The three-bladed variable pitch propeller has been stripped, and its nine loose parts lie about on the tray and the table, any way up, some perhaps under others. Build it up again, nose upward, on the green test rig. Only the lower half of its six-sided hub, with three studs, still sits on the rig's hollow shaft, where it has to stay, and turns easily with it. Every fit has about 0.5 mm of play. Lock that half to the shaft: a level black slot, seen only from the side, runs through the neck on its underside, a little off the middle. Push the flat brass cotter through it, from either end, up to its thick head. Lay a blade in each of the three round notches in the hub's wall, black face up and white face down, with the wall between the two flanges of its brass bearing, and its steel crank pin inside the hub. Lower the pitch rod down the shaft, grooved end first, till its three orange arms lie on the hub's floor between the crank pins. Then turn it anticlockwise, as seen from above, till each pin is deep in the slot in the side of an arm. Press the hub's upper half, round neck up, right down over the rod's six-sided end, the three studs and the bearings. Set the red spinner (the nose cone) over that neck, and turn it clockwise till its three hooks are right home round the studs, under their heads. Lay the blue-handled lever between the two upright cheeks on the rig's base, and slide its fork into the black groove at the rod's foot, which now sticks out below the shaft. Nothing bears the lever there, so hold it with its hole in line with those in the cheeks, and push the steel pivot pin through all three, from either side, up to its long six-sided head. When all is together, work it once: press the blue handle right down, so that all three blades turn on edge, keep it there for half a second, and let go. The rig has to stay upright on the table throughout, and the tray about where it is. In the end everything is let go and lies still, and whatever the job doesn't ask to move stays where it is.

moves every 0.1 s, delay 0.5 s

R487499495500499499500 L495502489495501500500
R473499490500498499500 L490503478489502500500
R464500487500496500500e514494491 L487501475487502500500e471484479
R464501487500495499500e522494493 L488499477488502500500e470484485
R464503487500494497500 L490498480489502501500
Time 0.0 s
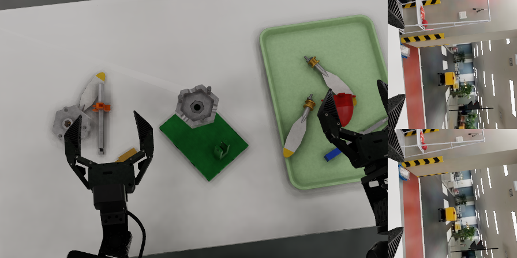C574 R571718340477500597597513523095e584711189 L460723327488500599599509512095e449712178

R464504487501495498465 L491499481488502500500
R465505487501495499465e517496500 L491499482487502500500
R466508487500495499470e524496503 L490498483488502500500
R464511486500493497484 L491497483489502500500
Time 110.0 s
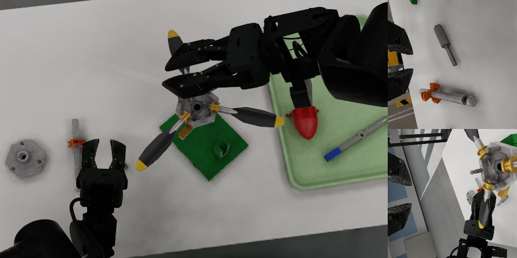C574 R487691326411546498488473405030e613647280 L453759319490560579401483500024e398680221

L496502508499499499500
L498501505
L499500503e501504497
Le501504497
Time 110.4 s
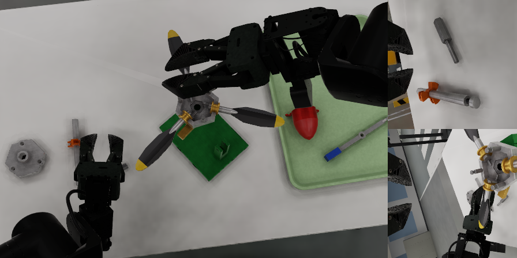C574 R487691326411546498488473405030e613647280 L452760322490561579401485500024e399680222

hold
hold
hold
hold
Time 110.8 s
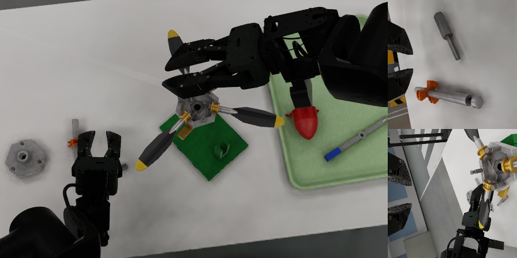C574 R487691326411546498488473405030e613647280 L450761324490562578401486499024e399681223

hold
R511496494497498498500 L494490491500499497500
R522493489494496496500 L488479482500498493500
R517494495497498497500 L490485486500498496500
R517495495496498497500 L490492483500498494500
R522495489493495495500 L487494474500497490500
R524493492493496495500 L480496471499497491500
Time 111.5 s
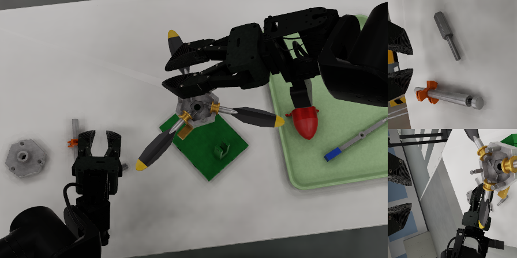C574 R488691325411546497489472405030e613647280 L450761323490562578401487499024e399681222

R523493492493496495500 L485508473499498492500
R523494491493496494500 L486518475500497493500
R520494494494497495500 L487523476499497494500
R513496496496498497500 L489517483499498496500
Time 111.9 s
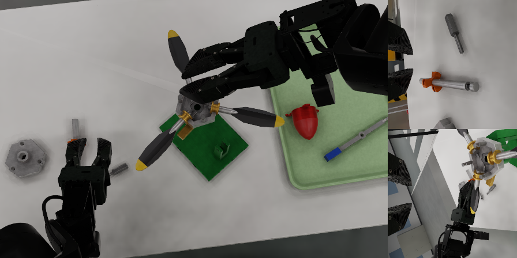C574 R497688320415551487493464407030e616642279 L444755315494562578400498494024e393673214

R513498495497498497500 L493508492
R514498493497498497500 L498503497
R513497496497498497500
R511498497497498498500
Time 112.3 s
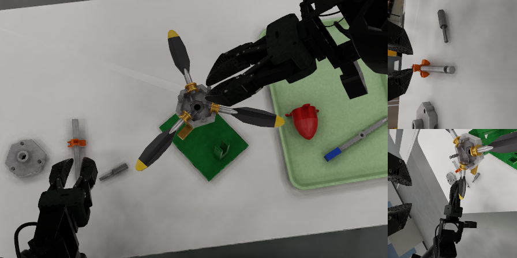C574 R505686317420555477495456410030e616638278 L440758307499562578401509491024e390668208

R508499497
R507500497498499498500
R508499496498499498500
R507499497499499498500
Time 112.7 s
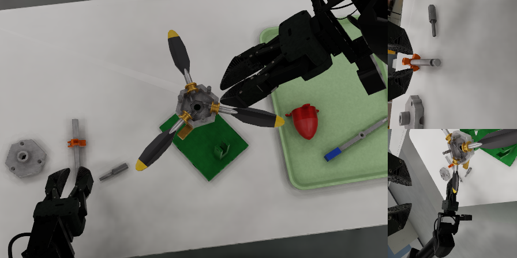C574 R511684314423557471497452413030e617635278 L438761304499562578401511490024e390667206

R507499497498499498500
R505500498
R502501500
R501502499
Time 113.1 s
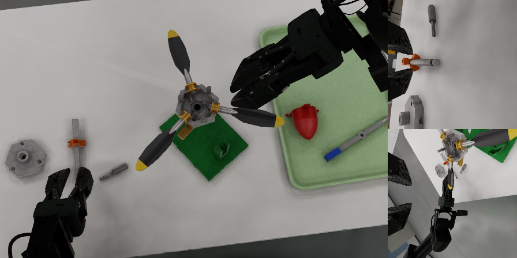C574 R514683313425558468497450414030e617634277 L438761304499562578401511490024e390667206

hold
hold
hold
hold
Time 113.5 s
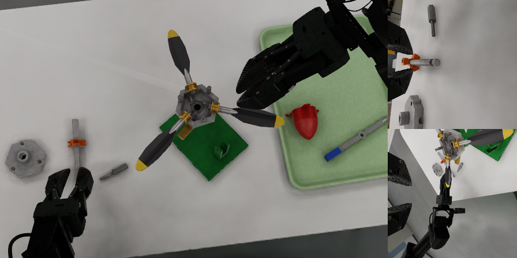C574 R515682313426558467497448414030e617633277 L438761304499562578401511490024e390668206

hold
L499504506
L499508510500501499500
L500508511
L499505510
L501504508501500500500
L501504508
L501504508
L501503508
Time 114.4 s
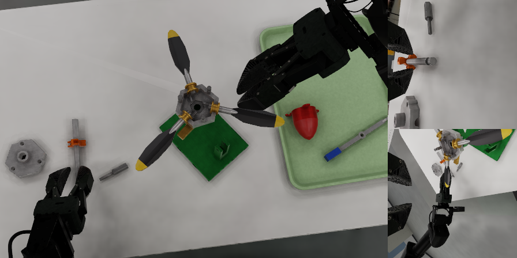C574 R516682313426559467497448415030e617633277 L437764306500563578401512491024e391669207

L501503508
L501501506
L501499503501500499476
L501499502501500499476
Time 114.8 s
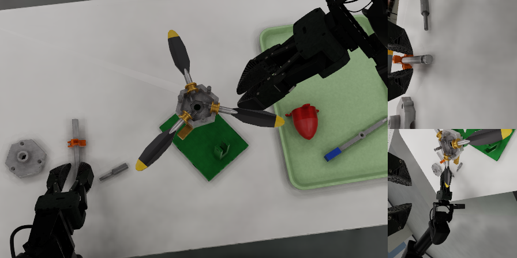C574 R516682313426559467497448415030e617633277 L437766308500562578401512491024e392672208

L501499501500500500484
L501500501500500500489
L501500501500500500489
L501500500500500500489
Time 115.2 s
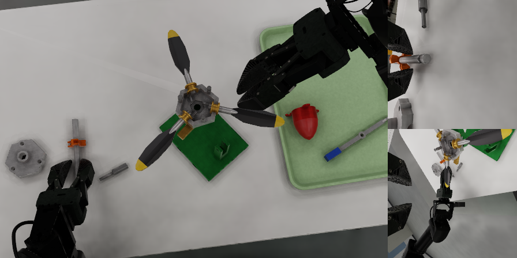C574 R516682313426559467497448415030e617633277 L437767310500562579401512491017e392673209

hold
hold
hold
hold
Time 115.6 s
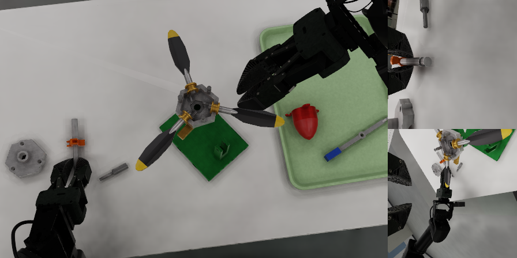C574 R516682313426559467497448415030e616634278 L437767310500562579401512491012e392672209

R489504503499500503500 L501489500
R478508506497500505500 L500477500
R470512506495499507500 L503468502504502498490
R466512507494499509500 L506466503508504497490
R475510505495499507500 L506476500506503497490
R475510505495499507500 L509478498508504496490
R469510508495500509500 L514472497512507495490
R473510505495500508500 L512479495509506496490
R473510505496499507500 L512481495508505496490
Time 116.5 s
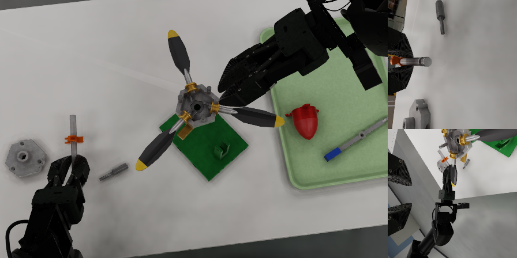C574 R505686315421549463503443418030e611638281 L439757310503558582401514494012e390668207

R468510508496499508500 L515477496511506495490
R472510505496499506500 L512483496509505496490
R486505502498500502500 L512484495510506496490
R496500501 L518476496514508495490
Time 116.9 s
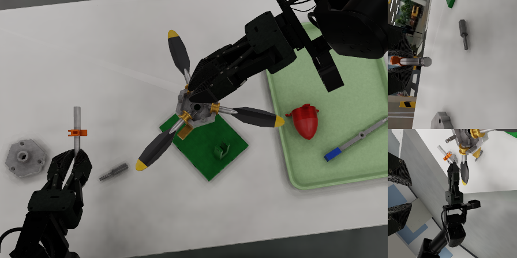C574 R496690317417540460508439421030e603644285 L442748310511547587402518502012e389665205

L519476494515509494490
L519477494515509493490
L519478494515508494490
L520477494515508494490
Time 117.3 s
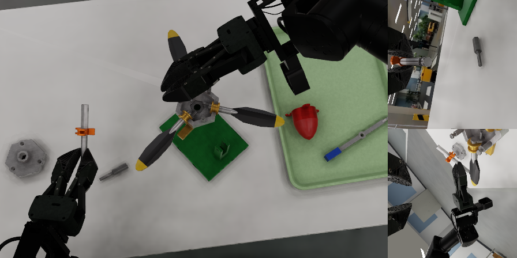C574 R486694319415530457514435425030e595650288 L449738309522531592404523515012e389666204

L521476494514508494490
L519478495513507495490
L514483497510505496490
L511486498507503497490
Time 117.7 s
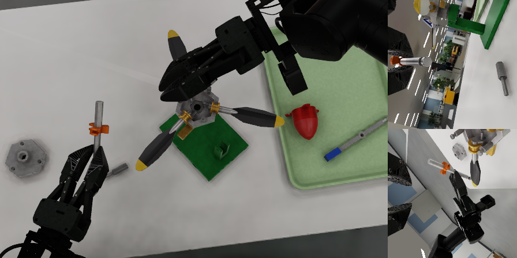C574 R485693319415530458514435425030e594650288 L458727307536507593409526533012e391671204

L511486497506503498490
L510487497505503498490
L507490498504502498490e503506496
L506491499504502499490e503506496
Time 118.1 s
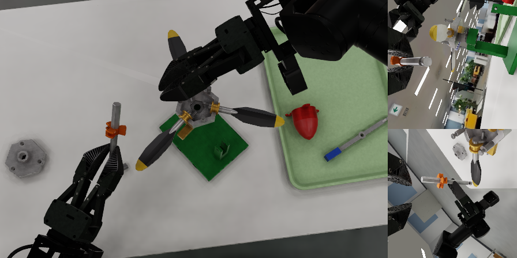C574 R485693319415530458514435425030e594650288 L466719305545488588415525547012e395678205

L505493499503501499490
L504493499503501499490
L505493499503502499490
L505493499503502499490
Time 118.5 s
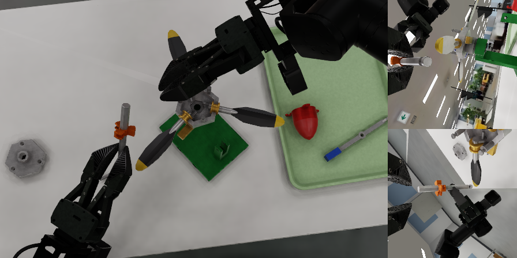C574 R485693319415530458514435425030e594650288 L470714304548481586418524552012e396681205

L503493499
L501495499
L500496500
L500497500
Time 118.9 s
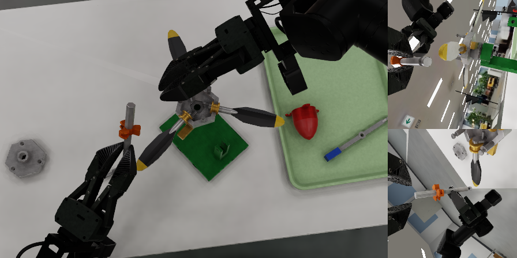C574 R485693319415530458514435425030e594650288 L472712303550478584419523554012e397682205

L500497500
L500497500
hold
hold
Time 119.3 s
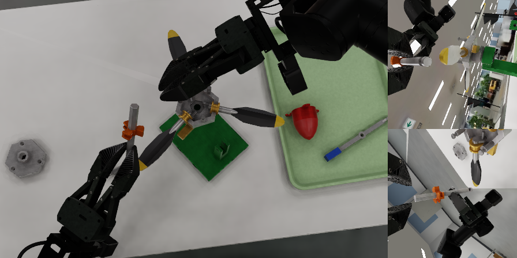C574 R485693319415530458514435425030e594650288 L473712303550476583420522555012e398683205

hold
hold
R496501497503499499500
R491501494506497498500
R488499492508497497500
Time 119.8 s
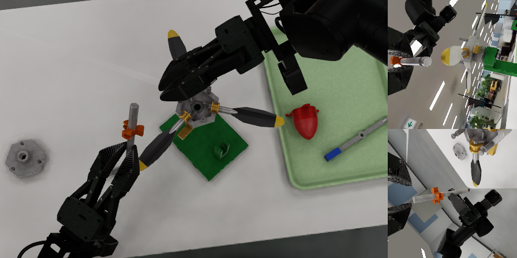C574 R485693319415530458514435425030e594650288 L473711303550476583420522555012e398683205

R487499492508497496500
R488499491507497497500
R489500492507497497500
R493500495504498498500
R494500496
